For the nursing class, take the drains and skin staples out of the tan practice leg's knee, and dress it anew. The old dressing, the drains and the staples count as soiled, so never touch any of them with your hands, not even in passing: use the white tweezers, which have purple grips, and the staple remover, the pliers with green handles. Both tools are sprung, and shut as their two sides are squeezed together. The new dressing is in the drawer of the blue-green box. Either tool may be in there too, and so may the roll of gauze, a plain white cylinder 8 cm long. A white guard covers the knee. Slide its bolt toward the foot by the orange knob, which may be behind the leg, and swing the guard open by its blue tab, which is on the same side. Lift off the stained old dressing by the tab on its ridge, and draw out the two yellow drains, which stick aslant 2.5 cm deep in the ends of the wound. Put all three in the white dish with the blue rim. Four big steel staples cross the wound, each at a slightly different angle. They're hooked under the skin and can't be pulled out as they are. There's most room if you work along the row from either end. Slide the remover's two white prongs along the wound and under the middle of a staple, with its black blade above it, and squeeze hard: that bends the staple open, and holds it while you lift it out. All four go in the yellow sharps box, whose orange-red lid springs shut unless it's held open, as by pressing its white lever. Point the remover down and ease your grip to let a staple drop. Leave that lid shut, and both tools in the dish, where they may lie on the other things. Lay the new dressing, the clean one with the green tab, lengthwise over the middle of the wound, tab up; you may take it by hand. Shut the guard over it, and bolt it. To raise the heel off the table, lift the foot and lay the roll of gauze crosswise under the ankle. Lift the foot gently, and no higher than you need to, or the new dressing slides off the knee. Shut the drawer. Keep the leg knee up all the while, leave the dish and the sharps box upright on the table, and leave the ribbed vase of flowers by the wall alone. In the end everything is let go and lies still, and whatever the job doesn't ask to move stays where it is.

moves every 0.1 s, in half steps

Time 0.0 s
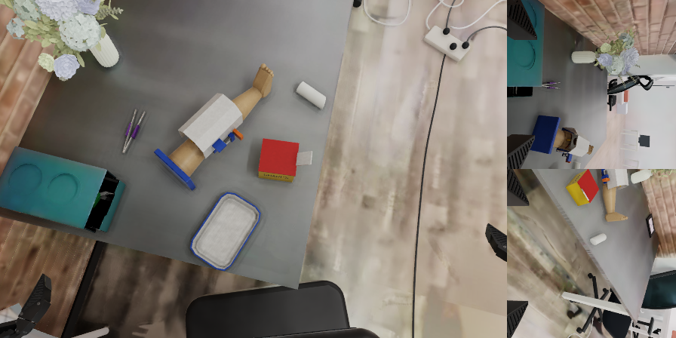C573 R615666283458559569586501551108e612678185 L395670260524529593597499475108e442686159

R499502504e499502502
R494506515501500503500e497504507
R485512528502498505500e496508516
R475520542503498508500e493514523
R465526557503496510500e490516531
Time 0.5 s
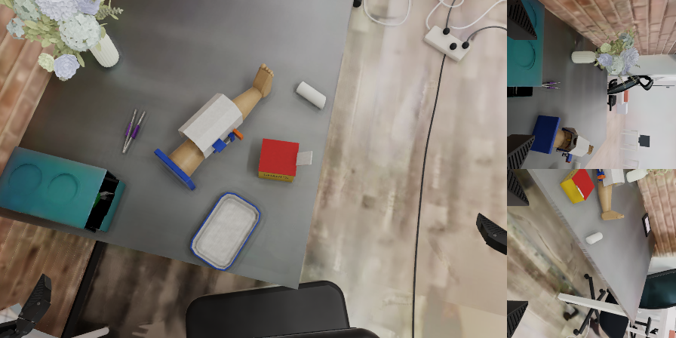C573 R612669290456557570586503551108e611680188 L395670260524529593597499475108e442686159

R452530569504494512500e489520539
R440534578504494512500e485522544
R427536583503494514500e482522547
R410538587503492514500e480522552
R394540590501490513500e478522558
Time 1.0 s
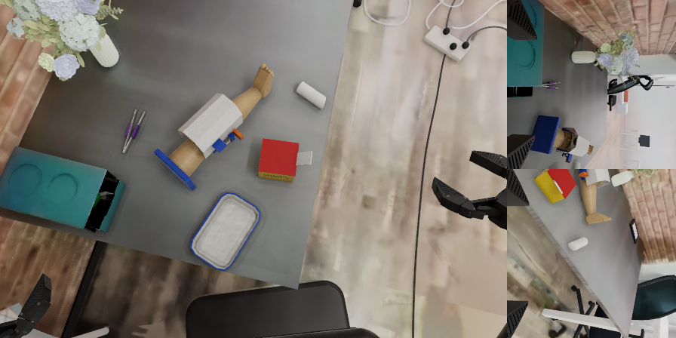C573 R596679311448550569583510555108e607685199 L395670260524529593597499475108e442686159

R377538590502490511500e474520561
R364536585500488511500e474518563
R353536576499488508500e471514564
R345534568499488504500e471512564
R335532556499486502500e469508563
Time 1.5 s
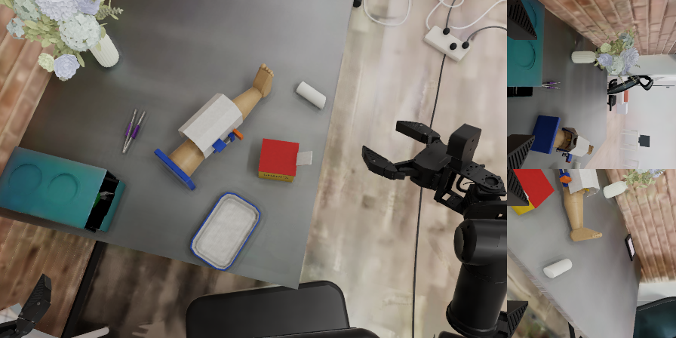C573 R563688331441547565578515560108e600689214 L395670260524529593597499475108e442686159

R333528543500484500500e470506561
R337528529499486497500e469504559
R343528518498486493500e469500557
R350526506499486491500e471498553
R361526498502488490500e473496547
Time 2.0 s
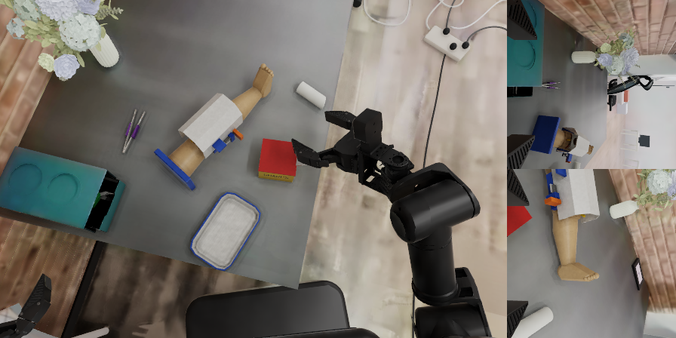C573 R528695337438551560573512567108e594689227 L395670260524529593597499475108e442686159

R376526488502488490500e475494542
R391524483502488488500e478494539
R408520482502490488500e480494535
R424518481502492488500e482494530
R442516484502494490500e486494525
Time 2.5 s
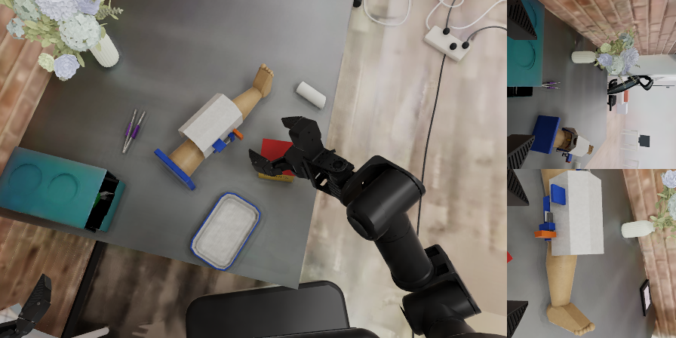C573 R504702334439556556569503572108e589688236 L395670260524529593597499475108e442686159

R456512487503494493500e492496516
R475508492e495498509
R489502496e499500504
hold
hold
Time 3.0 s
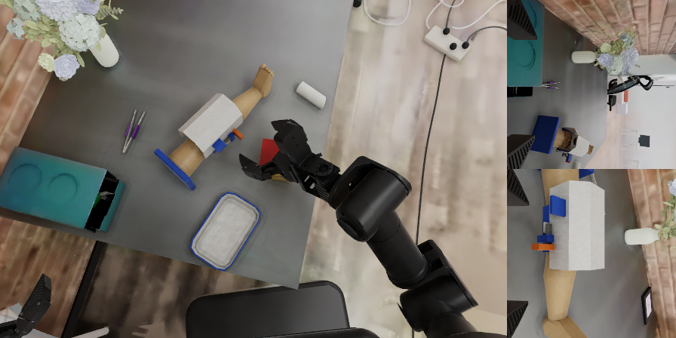C573 R498703332440557555568500574108e587687238 L395670260524529593597499475108e442686159

hold
hold
R496502505500500500460
R495506509500500500460
R492510510500500500460
R490510509500498500460
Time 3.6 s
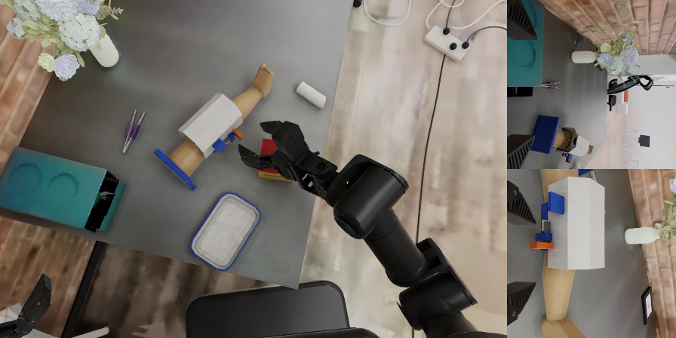C573 R497705333439557555567500574068e587687239 L395670260524529593597499475108e442686159

R490508509500498500472
R494508510500500500482
R492510510500500500492e505492515
R487512510e504492517
R492510510
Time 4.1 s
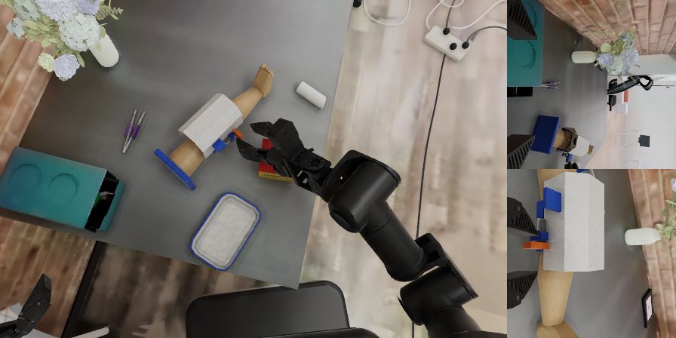C573 R495707336439557555567500574046e587686241 L395670260524529593597499475108e442686159

R493508508
R505504515
R514502518
R521500523
R521498523
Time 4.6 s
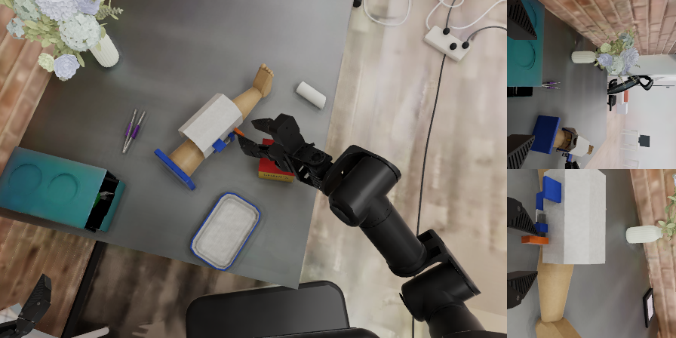C573 R496708339439557554566500575046e588685243 L395670260524529593597499475108e442686159

R519498518
R514498514
R511498511e513492510
R513492501e516494504
R517486489
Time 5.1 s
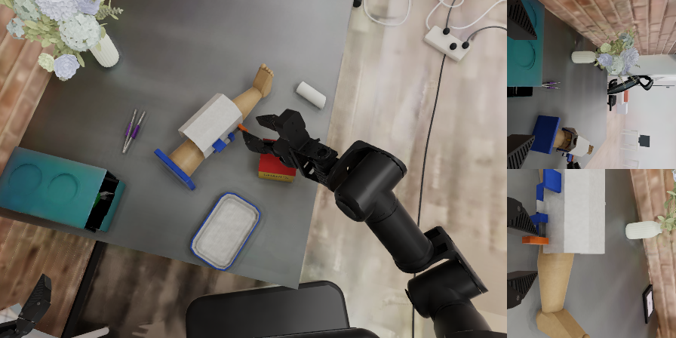C573 R498707341439557555567500574046e591683244 L395670260524529593597499475108e442686159

R511490489
R512488492
R514482492
R516472493
R514476492
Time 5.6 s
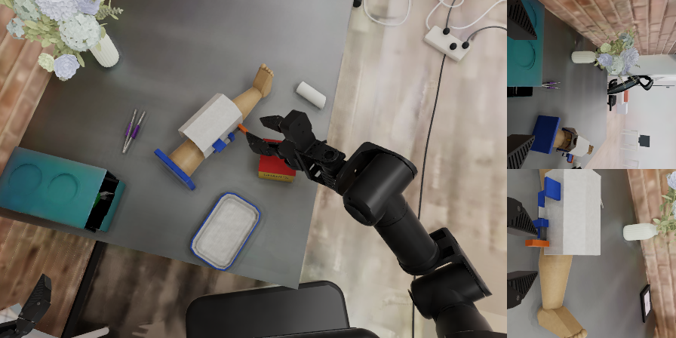C573 R501702338439557555567500575045e592683244 L395670260524529593597499475108e442686159

R510486497
R506498500
R504502501
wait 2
R494494498502500501500e500498504
R471478493506496500500e506490513
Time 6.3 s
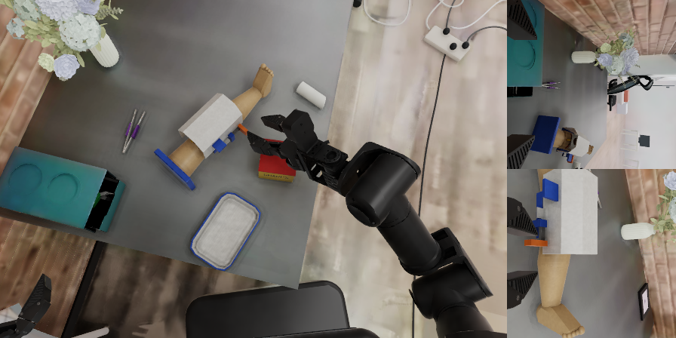C573 R500700337439557555567499574045e593682245 L395670260524529593597499475108e442686159

R437458484514488503500e513480528
R417446472519486507500e522468538
R417454459517486507500e528460543
R428468448510488506500e531454546
R449484450505496504500e532448545
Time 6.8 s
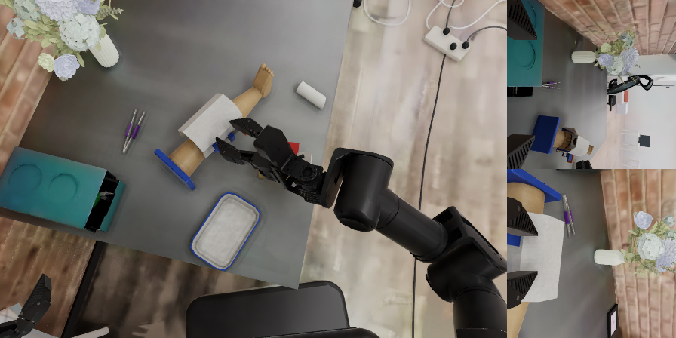C573 R483690330431546555560495580045e598675253 L395670260524529593597499475108e442686159

R472504455499502502500e533448541
R497520464494506500500e533450532
R516532476491510496500e529456524
R525530486491512496500e523466518
R518520492494508498500e515478510
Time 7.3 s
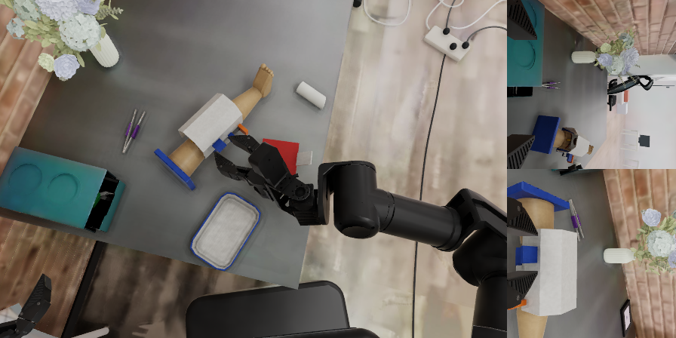C573 R483694322435549558567500574045e605664260 L395670260524529593597499475108e442686159

R508508497e507490505
hold
hold
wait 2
R497510501
R494518504
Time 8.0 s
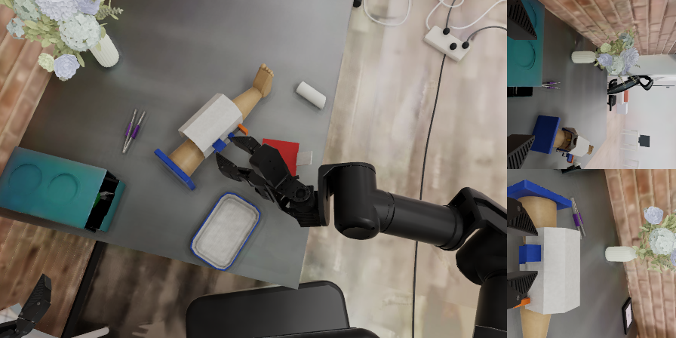C573 R484695322436550558567500574045e606663260 L395670260524529593597499475108e442686159

R488522508
R482520512
R479518515
R487510510
R489506506
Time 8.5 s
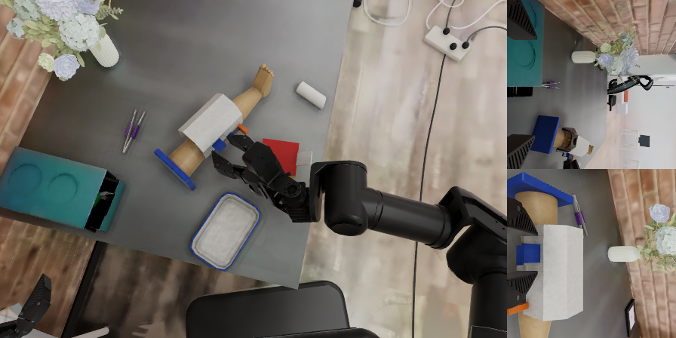C573 R480700325436550558567500574045e602665261 L395670260524529593597499475108e442686159

R487506510
R487508510
R491506507
R495504502500500500495
R496500500500500500495
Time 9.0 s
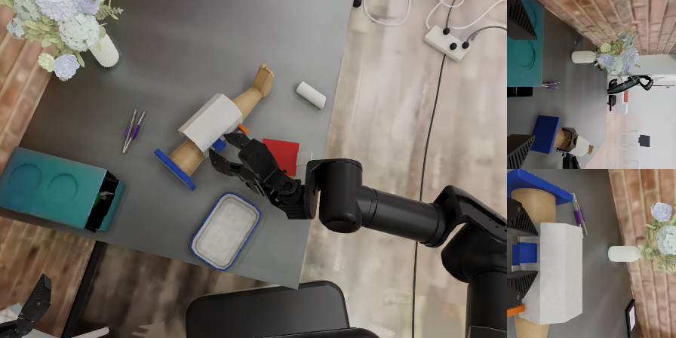C573 R479701326436550558567500574043e600666262 L395670260524529593597499475108e442686159

R497500501500500500495
R497500501500500500495
R498500499500500500495
R498500499500500500495
R498500499500500500495
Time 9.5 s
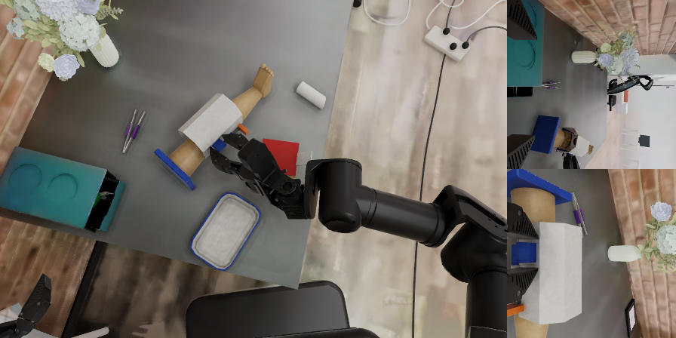C573 R479701327436550559568500574037e600666262 L395670260524529593597499475108e442686159

R498500499500500500495
R498500499500500500495
R498500499500500500495
R500500500500498500495
R500500500500498500495
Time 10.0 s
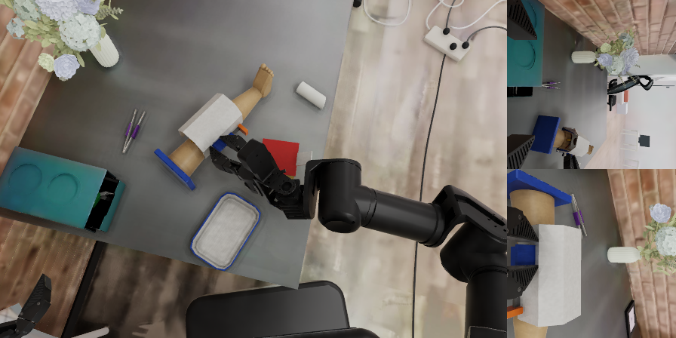C573 R478701326436550558567500574030e600666262 L395670260524529593597499475108e442686159

R502500501500500500495
R502502501500500500495
R502502501500500500495
R500500500500500500495
R500500500500500500495
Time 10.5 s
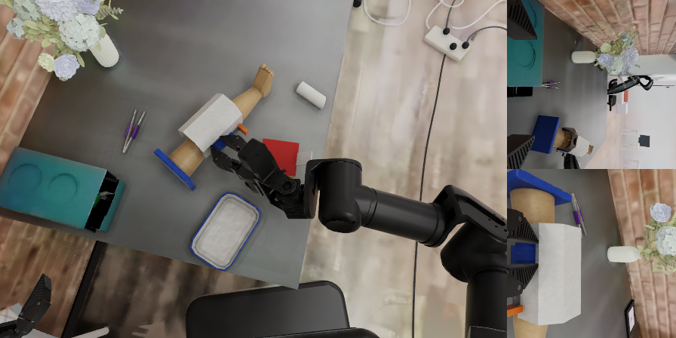C573 R478701327436550558567500574026e600666262 L395670260524529593597499475108e442686159

R500502500500500500495
R497490503498500499508
R493480506
R490470509
R489468511500500500500
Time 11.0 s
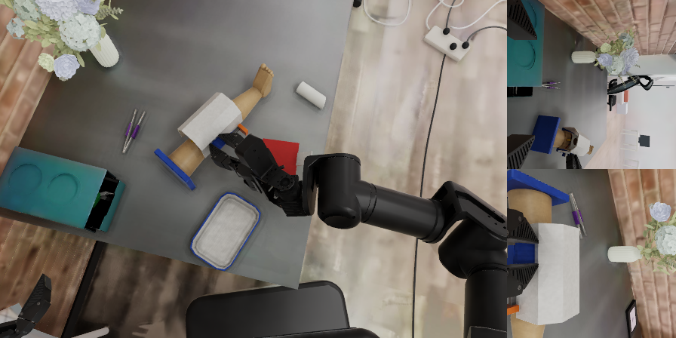C573 R478698327437552558567500574026e599664264 L395670260524529593597499475108e442686159

R487466512
R486466514500500500500
R483466515
R486470514500500500500
R483472515
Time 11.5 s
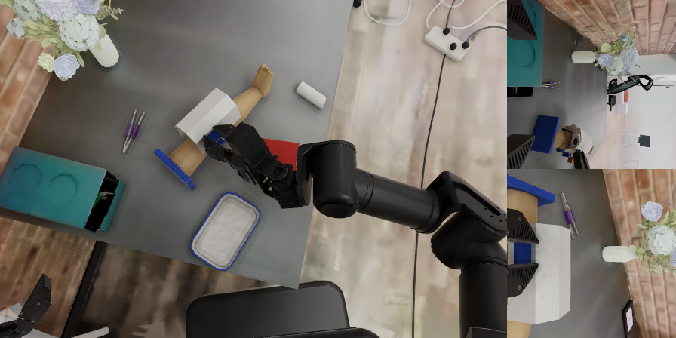C573 R475693330437553557567500574026e595662267 L395670260524529593597499475108e442686159

R483472517498500499500
R481472516
R483474515
R483478517501500498500
R480478518
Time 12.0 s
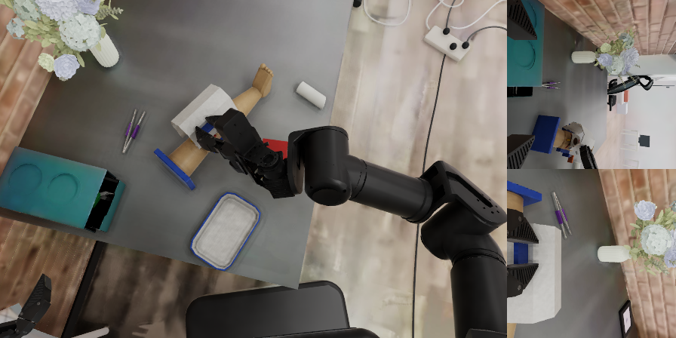C573 R471688334438555557567500574026e589659271 L395670260524529593597499475108e442686159

R478478519
R481482516498500499500
R480484518
R479486520
R479486520498500499500
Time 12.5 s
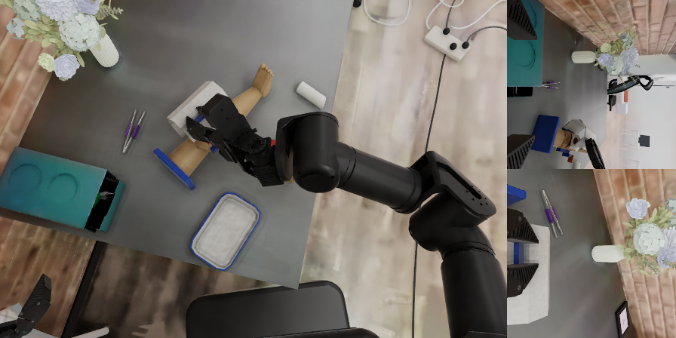C573 R466684337439555556567500574026e584656274 L395670260524529593597499475108e442686159

R480488518
R479490520
R479492520498500499500
R477494521
R479496520
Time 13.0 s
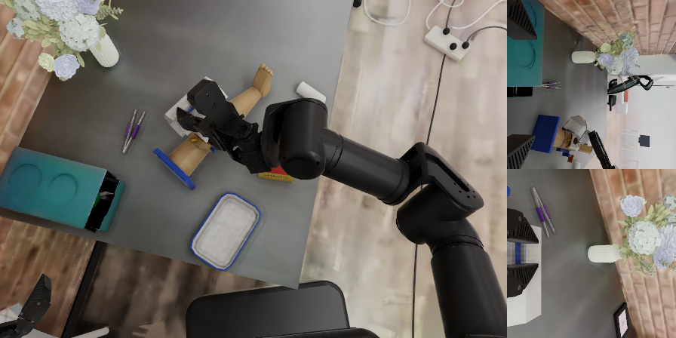C573 R461683343439557555568500574026e576653277 L395670260524529593597499475108e442686159

R480498518499500497500
R479500520e476476512
R477502521
R480504518499500497500
R481506516
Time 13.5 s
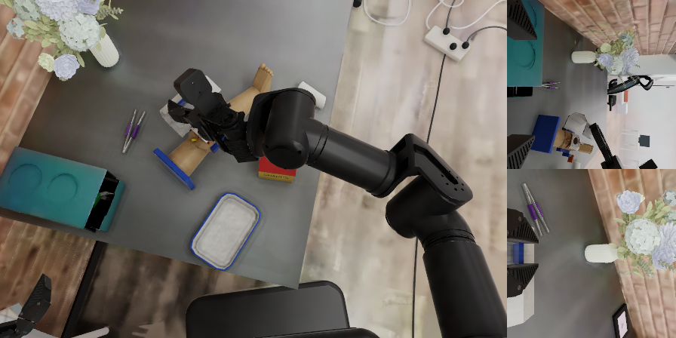C573 R456683347440558555568500574026e570649279 L395670260524529593597499475108e442686159

R480506518
R479508520499498497500
R481510516e477474508
R483510517499500497500
R483514517
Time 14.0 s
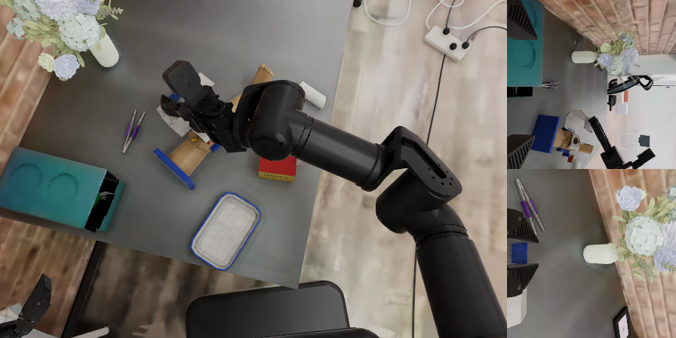C573 R451685351441560554567500574026e564645280 L395670260524529593597499475108e442686159

R480514518498500499500
R483514517
R483516515497500497500
R483518515e471480502
R486516514
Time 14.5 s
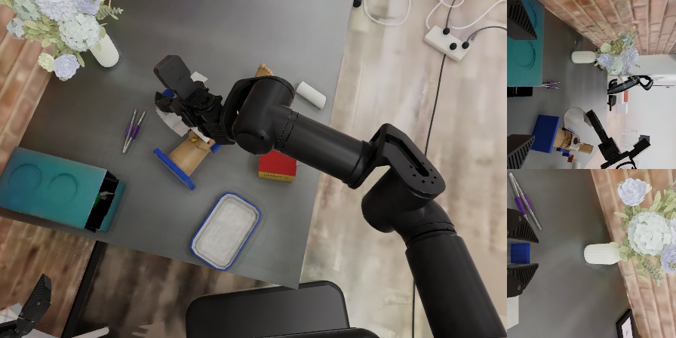C573 R446689356442562553567500574026e557642280 L395670260524529593597499475108e442686159

R487516512
R490510509
R493508506
R494508504498500499500
R497506503498500499519e491488501
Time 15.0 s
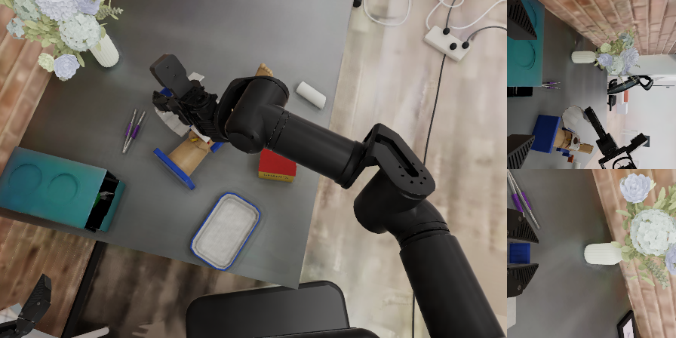C573 R444691357442562553567500574026e553641280 L395670260524529593597499475108e442686159

R499502502500500500519
R502502501501500498515
R503502503501500498506
R504502501
hold
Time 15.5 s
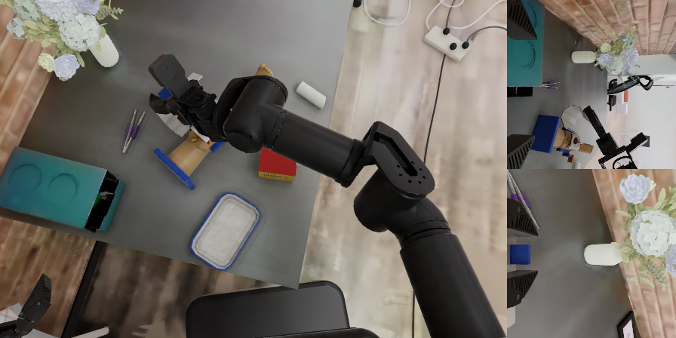C573 R444691357442562552567500574044e553639280 L395670260524529593597499475108e442686159

hold
R504502501
R510494495
R517488489
R518482486
R515478489
R509474493
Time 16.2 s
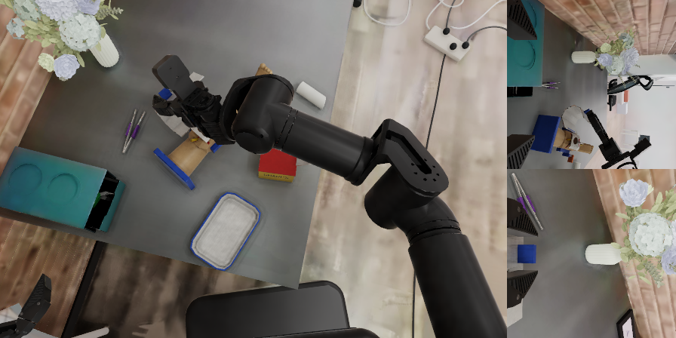C573 R447688355442563552567499574044e558639281 L395670260524529593597499475108e442686159

R506472496
R503478499
R500488500e505488504
hold
R501498503
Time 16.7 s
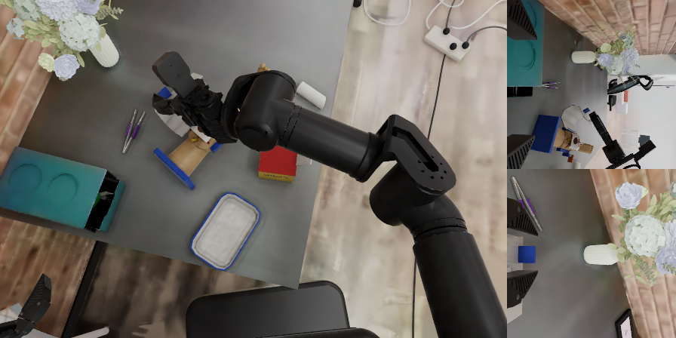C573 R448685354442563552567500574044e560637282 L395670260524529593597499475108e442686159

hold
hold
R507496505e506496502
R522490515507494498500e525488508
R547484527515488495500e551476511
R579482533520482488500e577462513
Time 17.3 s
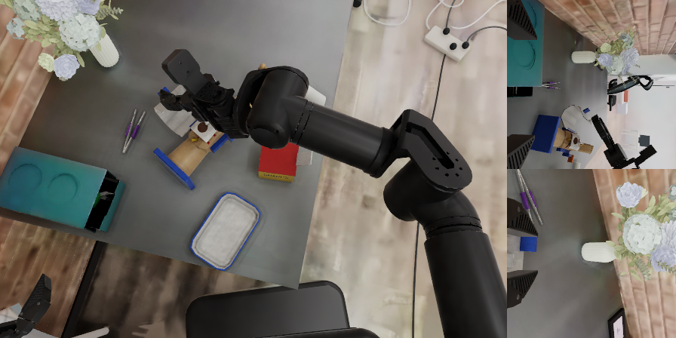C573 R454683357440561552562494578044e567634283 L395670260524529593597499475108e442686159

R606488530519476484500e599450510
R631496521516474481500e615442502
R658512503511472478500e629438488
R673526479504472478500e637438474
R685536454496474477500e637442457
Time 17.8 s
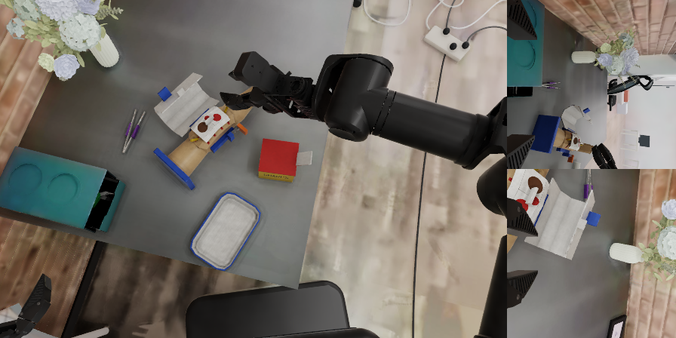C573 R489686355438567541537479590044e597621280 L395670260524529593597499475108e442686159

R681542426486474480500e632450442
R665540405482476486500e621460431
R643538390479480494500e609472424
R616532384477484498500e591484426
R584522393478486500500e571492433
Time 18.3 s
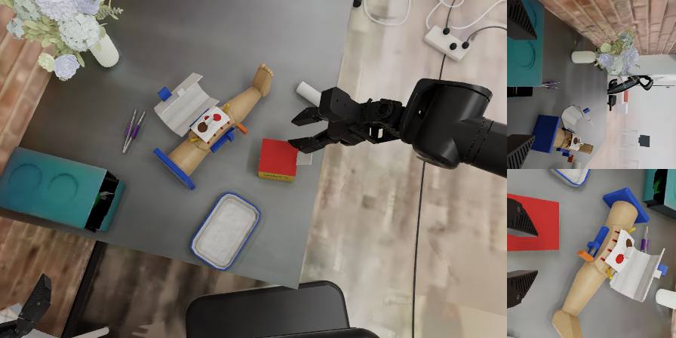C573 R525696329438577515517494598044e623613265 L395670260524529593597499475108e442686159

R554510416483488504500e550498449
R530504450492494503500e530500467
R512502481e512500485
R500498496
hold
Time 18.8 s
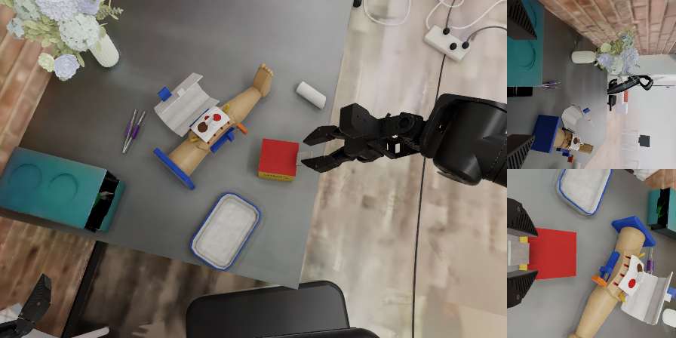C573 R530697320436577509513500599044e630613258 L395670260524529593597499475108e441687159

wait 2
L500502506e499502504
L498506523501500496500e493506512
L496512548504500491500e485512528
L500520573503502486500e479516543
L506528595502502484500e472520556
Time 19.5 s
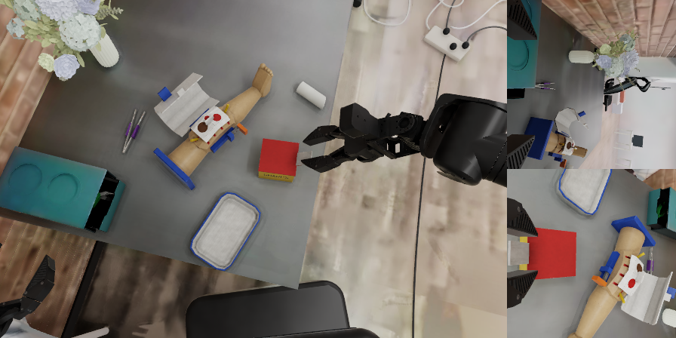C573 R530697320436577509513500599044e630613258 L394673271526526593597493475108e438689165

L513534615501504481500e470520566
L525538630498506482500e467518575
L538544641493506484500e464514582
L552548647490508487500e463510589
L563554647486510492500e462502593
